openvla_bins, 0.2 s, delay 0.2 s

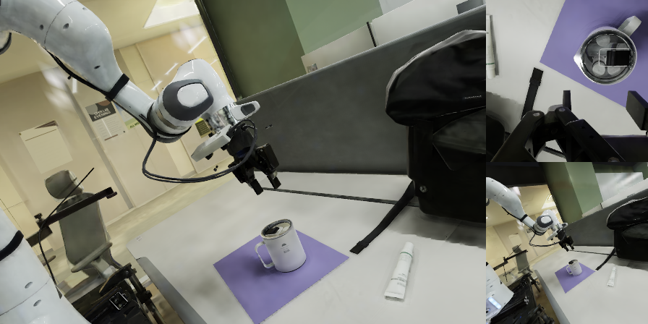R 60 63 733, 53 84 9, -60 31 74, 61. Camera 447, -39 -89 -22

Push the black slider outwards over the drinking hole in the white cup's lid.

128 128 128 128 128 128 255
